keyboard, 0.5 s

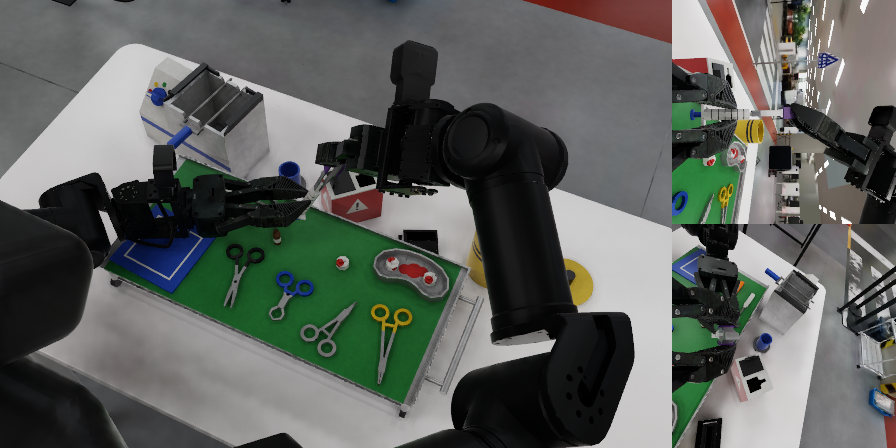R 4 785 626, -40 76 52, 90 42 8, 23. L -45 867 617, 100 0 9, 9 1 -100, 15. Camera 1007, 0 83 55, 100 0 0

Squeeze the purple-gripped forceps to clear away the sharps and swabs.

R> d2 x23 L> x15
